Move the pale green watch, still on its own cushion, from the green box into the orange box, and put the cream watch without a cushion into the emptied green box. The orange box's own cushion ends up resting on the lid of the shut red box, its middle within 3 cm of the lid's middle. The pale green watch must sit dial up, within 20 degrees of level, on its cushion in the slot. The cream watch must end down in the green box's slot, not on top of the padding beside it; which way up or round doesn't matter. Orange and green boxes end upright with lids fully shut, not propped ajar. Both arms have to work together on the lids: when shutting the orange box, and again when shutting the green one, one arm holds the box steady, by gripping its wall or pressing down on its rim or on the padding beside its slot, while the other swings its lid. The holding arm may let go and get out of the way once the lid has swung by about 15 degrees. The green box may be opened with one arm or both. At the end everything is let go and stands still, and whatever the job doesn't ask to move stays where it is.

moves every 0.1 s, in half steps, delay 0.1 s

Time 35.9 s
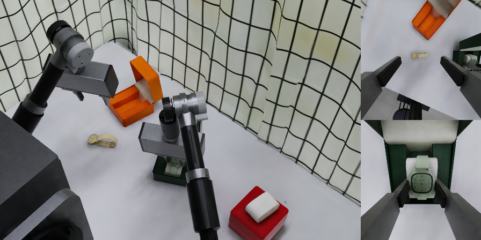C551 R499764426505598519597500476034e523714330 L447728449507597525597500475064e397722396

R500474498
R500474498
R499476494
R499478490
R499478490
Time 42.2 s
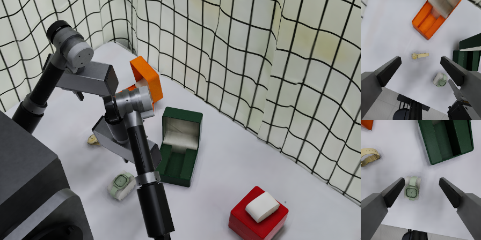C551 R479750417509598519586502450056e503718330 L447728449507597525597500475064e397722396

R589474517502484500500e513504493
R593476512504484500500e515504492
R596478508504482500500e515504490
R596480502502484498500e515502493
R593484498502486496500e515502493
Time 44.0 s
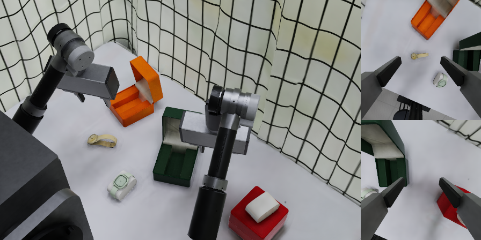C551 R524741418506597525597500475056e510719326 L450732447509596527595500469064e392724391

L559612373508546501500e413530404
L557612343504548498500e410520402
L542592346500542496500e421510413
L521558392498526498500e448502444
L505522454498510500500e478500478
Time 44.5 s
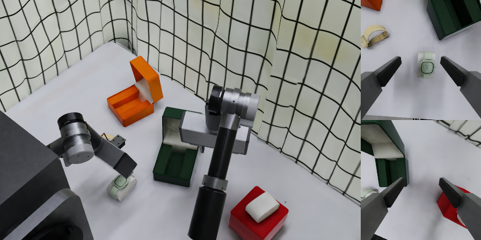C551 R524741418506597525597500475056e510719326 L464757411521594526577500436064e375728372

L499504492
hold
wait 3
L500510500
L500520500
L498524500
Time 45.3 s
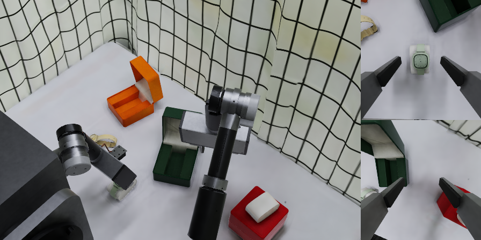C551 R524741418506597525597500475056e510719326 L464758411523594526576500435064e372728369

L498526500e491494473
L500524500e493492467
L498524496
L498520500
L498518500
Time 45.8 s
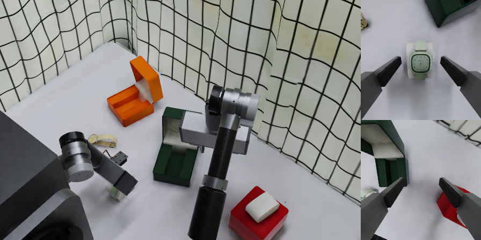C551 R524741418506597525597500475056e510719326 L464764411523594526576500435064e370728366

L498510500500500500462e497496486
L498502500500500500462e499496486
L500502498500500500487
L500500500500500500492
L500500500500500500492
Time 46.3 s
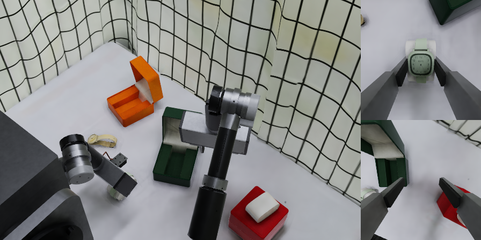C551 R524741418506597525597500475056e510719326 L464766412522594526576500435034e370728365

L500500500500500500492
L500490500
L500478500
L502474500
L504476500
L504476500
L502474500
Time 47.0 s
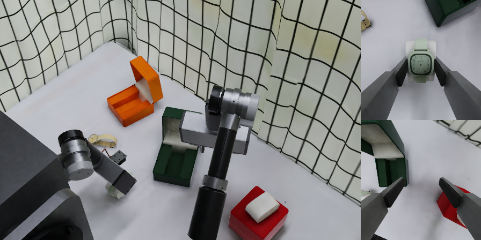C551 R524741418506597525597500475056e510719326 L464761411522594525576500435034e372727364

L502474502
L502476500
L502474500
L500474500
L500486500
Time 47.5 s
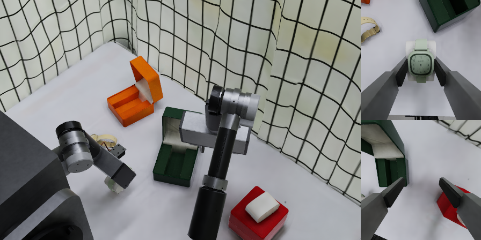C551 R524741418506597525597500475056e510719326 L464754411522594526576500435034e375726364

hold
hold
hold
L503500514502502502490e505500507
L505500551506506505490e518502522
L506498595508508505490e530502539
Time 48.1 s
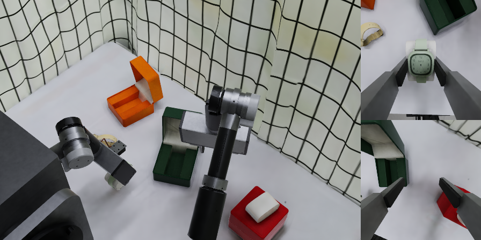C551 R524741418506597525597500475056e510719326 L464753416521594527574502433034e378726367

L505494629511510507490e543500555
L503490647511512509490e552496564
L502482651509514509490e555492570
L499476645509514509490e553488570
L497476626507512507490e546486561
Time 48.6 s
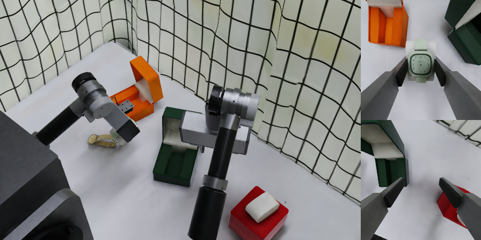C551 R524741418506597525597500475056e510719326 L465750453517593533564515424034e389724381

L498480596504508502490e535486546
L498486558502504502490e521490528
L498494522e509496511
hold
hold
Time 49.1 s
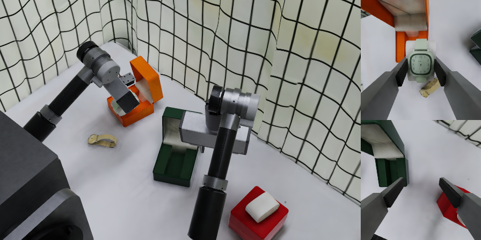C551 R524741418506597525597500475056e510719326 L464747467517592534561518422034e396722390

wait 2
L499514526502504500490e499500508
L494538574504510502490e503500526
L489542581504508504490e505498533
L492518539e502498518
L497502508
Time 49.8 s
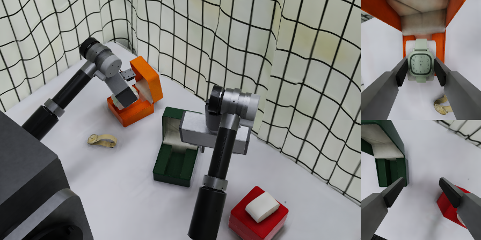C551 R524741418506597525597500475056e510719326 L463754480516592536556521420034e396722393

hold
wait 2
L506508503
L510518503
L508516503
L504514502
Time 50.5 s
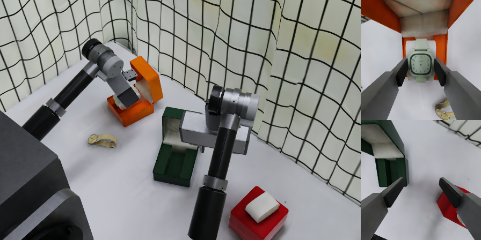C551 R524741418506597525597500475056e510719326 L464756480517592535556521420034e396722394

L504510498
L505508494
L505508494
L505506494
L500510500489500493490
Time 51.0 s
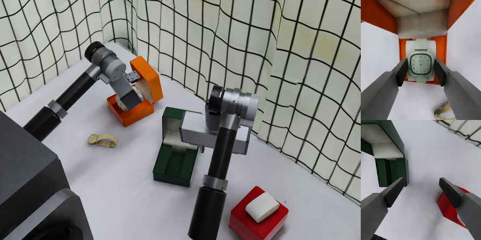C551 R524741418506597525597500475056e510719326 L466758480517592536556521420034e397722394

L495516506479500486490
L493516509479500486490e518488500
L493514509481500488490e527482495
L498510504487498491490
L500508502494498495490
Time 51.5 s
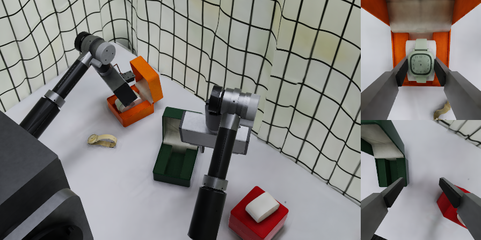C551 R524741418506597525597500475056e510719326 L464762481527594520557501418034e399720394

L500506500498500500523
L498502500500500500523e511492491
L500500502500500500506e511494491
L502500498
hold
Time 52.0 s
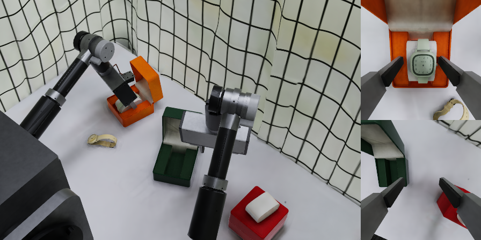C551 R524741418506597525597500475056e510719326 L465763481528594519557500418057e401719394

hold
L500488500
L500476500
L498472500
L496474498e517488490
L496474498e517486488
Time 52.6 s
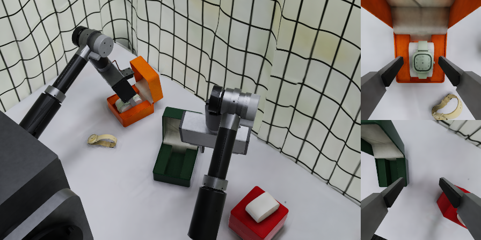C551 R524741418506597525597500475056e510719326 L464758481527594519557500418057e402718394

L495474493
L493478491
L493480487
L493480485
L494480483
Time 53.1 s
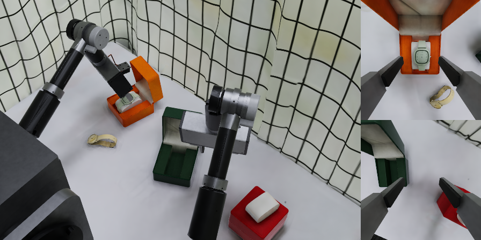C551 R524741418506597525597500475056e510719326 L462751479528594520557500418057e405716392

L497490490
hold
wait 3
Le500500500
L500500498498498500500e500500500
L500500496496494500500e500500502
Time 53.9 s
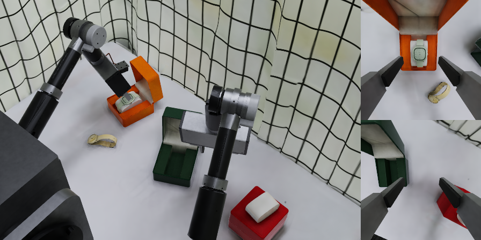C551 R524741418506597525597500475056e510719326 L462750477528594519557500418057e405716391

L503502494496490500500e498502500
L501504492494486499500e498502500
L501504488492484501500e500500502
L503504488492482501500e500500502
L503504486492478501500e500502502
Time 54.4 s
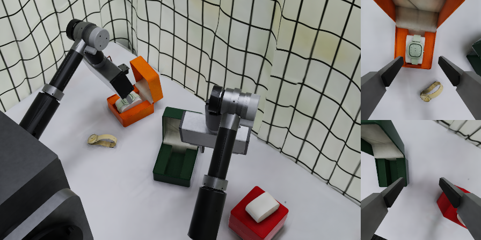C551 R524741418506597525597500475056e510719326 L462751474526595517568494427057e405716391

L502506484490476501500e498502504
L502506484490474501500e500502504
L502506484490472503500e500500504
L502506480490470503500e499500506
L500506480490466503500e499502506
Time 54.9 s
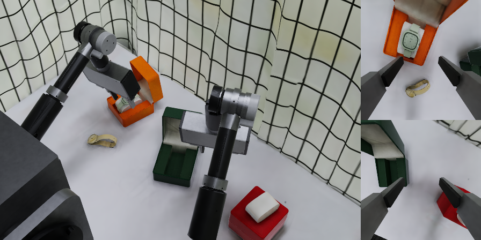C551 R524741418506597525597500475056e510719326 L463753469520597513585489449057e405716392

L500508482490466503500e499502506
L498508482489464505500e499500506
L496508479489462505500e499500508
L498508480491462505500e499502506
L494508479493460507500e499500506
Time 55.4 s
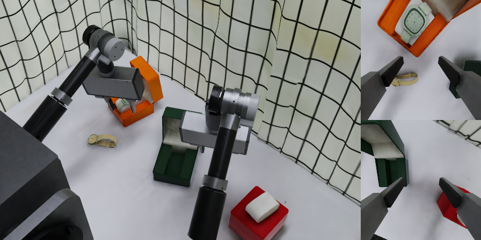C551 R524741418506597525597500475056e510719326 L462755464512599509598490484057e404717393

L494506479493458507500e499500508
L492506481493458507500e501500508
L492506481495458510500e501500508
L492508481497458510500e499502508
L490506483499458510500e499502508
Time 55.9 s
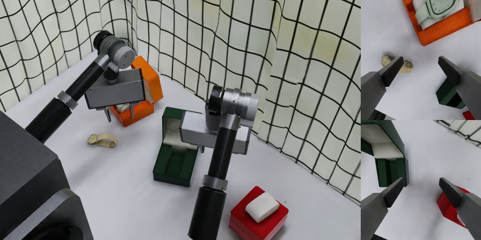C551 R524741418506597525597500475056e510719326 L460757458500600506597498526057e404717395

L488506485499456510500e499502508
L488506485501458510500e499500508
L488504485501458510500e499502506
L487504487503458510500e499502506
L485504488505460511500e497502506
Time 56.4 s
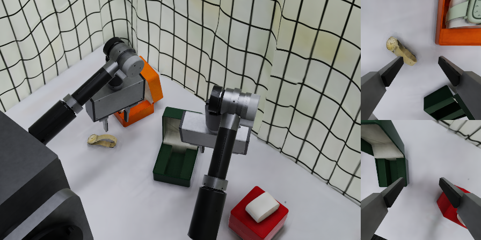C551 R524741418506597525597500475056e510719326 L457759453488599504577507563057e404717397

L485504486505462509500e497502506
L487502489507462509500e497502506
L485502490507464511500e499500506
L487502491507466509500e499500506
L487502491507468509500e499502506
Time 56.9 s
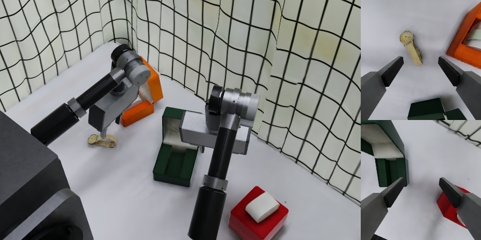C551 R524741418506597525597500475056e510719326 L453760450478597504549508587057e404718398

L487500493507470509500e499500506
L488500495509472507500e500500504
L490500495507476507500e498502504
L490500495507478507500e500500504
L492500497508480505500e498500502
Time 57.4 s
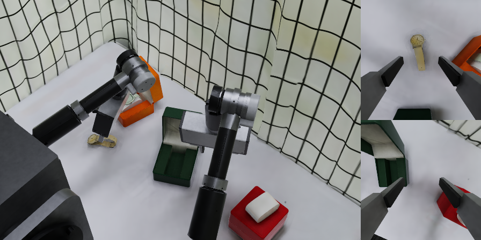C551 R524741418506597525597500475056e510719326 L450760448470595504525504597057e403718399

L492500495506484505500e498502502
L494500497504488502500e500500502
L496500498502492502500e500500502
Le500500502
Le498500500
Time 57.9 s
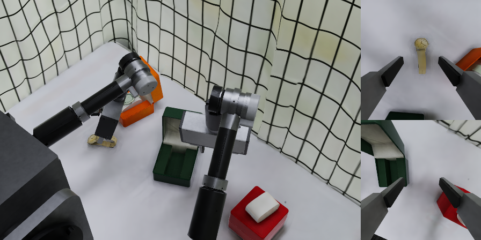C551 R524741418506597525597500475056e510719326 L448760448467594504515501599057e403718400

hold
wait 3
L500510502502496500489
L500520504502494500489
L500514502
L500512500e513490473
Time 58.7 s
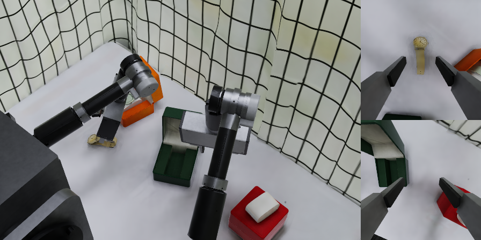C551 R524741418506597525597500475056e510719326 L449762448467594505513500599047e404718399

L500516500e513490469
L499516494
L500514498
L500514500
L498510500
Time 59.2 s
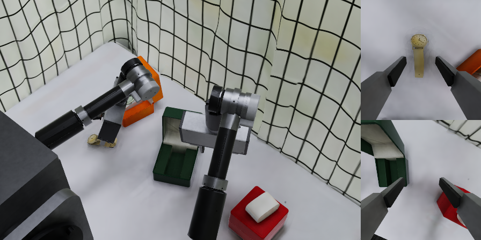C551 R524741418506597525597500475056e510719326 L449766449467594505513499599047e405717396

L500504500500498500461
L500502500500498500461e507496491
L500500500500500500487e505496490
L500500496498500500494
L500500498498500500494
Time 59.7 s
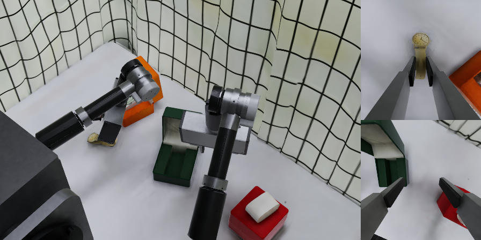C551 R524741418506597525597500475056e510719326 L448766449467594504511499599014e405717395

L500500500500500500494
L500488500
L500478500
L502474500
L502474500
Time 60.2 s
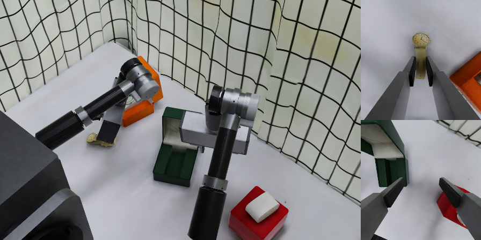C551 R524741418506597525597500475056e510719326 L448764448466594504511500599014e405717395

L502486500
L502496500
hold
hold
hold
L500500500500504500490e498502498
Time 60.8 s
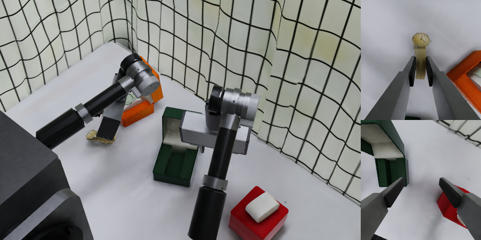C551 R524741418506597525597500475056e510719326 L448762448466594504511500599014e405716395

L502500496500518498490e490508495
L507502491500534498490e479514488
L510504485500548498490e472520481
L511504475500558498490e464524476
L514502465502566498490e457526473
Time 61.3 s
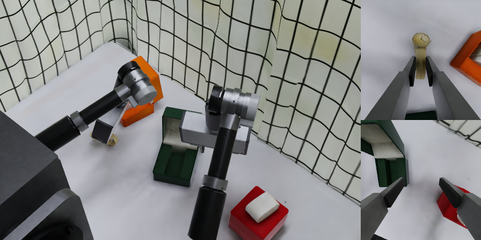C551 R524741418506597525597500475056e510719326 L451761446472595515546499589014e401720392

L515504457502570500490e455526473
L515502451502568502490e456522475
L515500449502564502490e460520476
L513502451502556504490e466516478
L508502461500542504490e473510485
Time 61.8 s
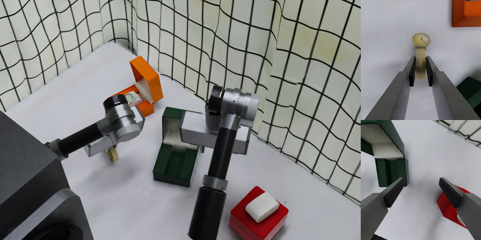C551 R524741418506597525597500475056e510719326 L455761433485594530589499545014e391725386

L506500477500524502490e485506490
L503500490500508500490e492502495
hold
hold
hold
